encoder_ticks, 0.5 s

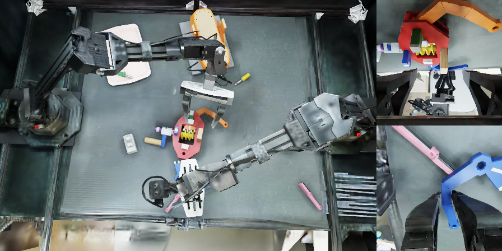R joints 25 39 -24 0 75 19, -222 -3 35, 1 -2 -100, 99 11 0, 13. L joints 14 41 -27 -39 95 -63, -30 -14 98, -68 15 -72, -20 -98 -1, 69. Camera -284 22 937, 28 0 -96, 2 -100 1
2327,2494,1772,2046,2899,2263,13,2208,2512,1736,1603,3130,1336,69

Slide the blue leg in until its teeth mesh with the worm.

2328,2487,1773,2046,2895,2261,0,2213,2516,1712,1589,3145,1318,69
